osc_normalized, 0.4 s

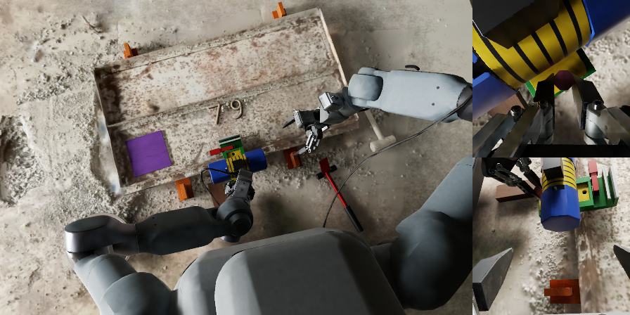R 333 -163 232, -18 63 -76, 98 7 -17, 95. L 257 -2 104, 40 -16 -90, -46 -89 -4, 16. Camera 140 43 1331, 16 -3 -99, -21 -98 0

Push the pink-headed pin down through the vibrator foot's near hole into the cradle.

[0.000, 0.000, 0.000, 0.000, 0.000, 0.000, -0.88, 0.003, -0.001, -0.053, 0.000, 0.000, 0.000, 1.00]
